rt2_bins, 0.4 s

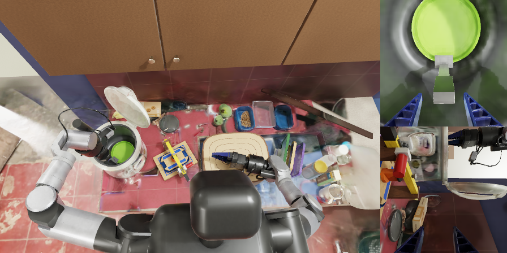R 351 -76 184, 21 98 -1, 0 1 100, 34. L 378 440 196, 12 -9 -99, -59 -81 0, 49. Camera 8 49 1307, 41 -2 -91, -5 -100 -1

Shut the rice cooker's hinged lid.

0 128 128 128 128 128 128 171 126 130 148 128 128 128 133
